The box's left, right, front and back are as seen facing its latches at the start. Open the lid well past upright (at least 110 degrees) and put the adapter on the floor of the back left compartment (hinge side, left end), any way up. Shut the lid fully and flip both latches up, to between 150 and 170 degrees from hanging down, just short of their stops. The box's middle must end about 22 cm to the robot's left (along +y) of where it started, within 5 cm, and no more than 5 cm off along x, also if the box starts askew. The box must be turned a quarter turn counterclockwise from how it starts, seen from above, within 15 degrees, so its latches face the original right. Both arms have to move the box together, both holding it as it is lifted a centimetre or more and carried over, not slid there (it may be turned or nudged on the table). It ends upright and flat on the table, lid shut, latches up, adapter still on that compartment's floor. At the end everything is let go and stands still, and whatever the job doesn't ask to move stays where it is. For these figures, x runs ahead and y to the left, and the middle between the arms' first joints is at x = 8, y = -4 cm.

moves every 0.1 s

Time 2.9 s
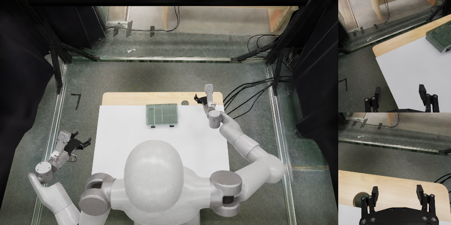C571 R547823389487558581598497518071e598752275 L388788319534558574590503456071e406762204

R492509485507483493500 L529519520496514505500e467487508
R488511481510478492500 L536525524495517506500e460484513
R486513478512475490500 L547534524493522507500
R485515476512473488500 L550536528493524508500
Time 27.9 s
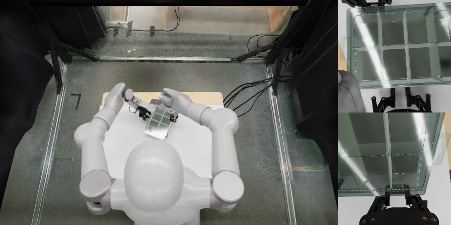C571 R506839356516598493539501592026e548734316 L465841362544588482461500408018e414746309

R503499500500500499518
R503499499502499506514 L499500500
R504500498504499512500
R508502494507501523500
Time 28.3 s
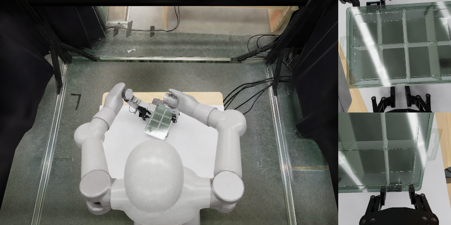C571 R508838357509600497538499593043e556735315 L465841362544588482461500408018e414746309

R508504492510501532500e586505472 L499500499
R513508491512502538500e587506458
R513509494514501540500 Le500494503
R509513493513501539500 Le500494503
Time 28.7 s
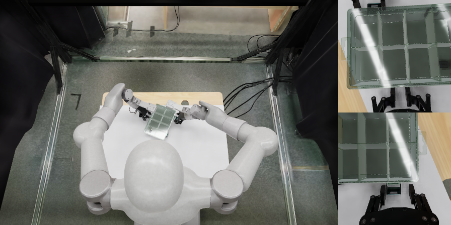C571 R507838358457589519537498593043e588738299 L465841362545587482462500408018e414746309

R507512491507501524500 L497500500
R504514492506501524500
R497505498506500521500
R501512495507501522500
